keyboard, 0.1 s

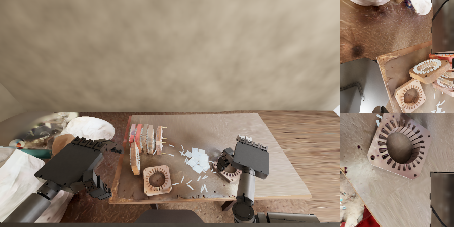R 307 669 346, -7 100 1, -95 -7 -29, 161, tips -101 2 163, -213 -171 120, -191 -196 121, -52 -80 42, -34 -101 43. L -231 530 218, 12 99 -8, -41 12 91, 132, tips -106 20 158, -179 163 137, -155 185 137, -47 84 40, -29 104 40. Base. Camera 758, 0 70 72, 100 -1 0

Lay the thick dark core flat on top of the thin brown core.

R> a2 f21 s5 x1 L> x2
